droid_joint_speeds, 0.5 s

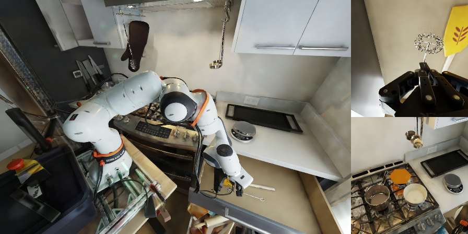R joints -46 64 1 -99 47 191 -31, 405 -554 -117, 20 -40 -89, 89 45 0, 4. Camera -74 -518 648, 58 57 -59, 69 -73 -2

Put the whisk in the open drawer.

[-0.02, 0.10, 0.03, 0.08, -0.01, 0.03, -0.02, 1.00]
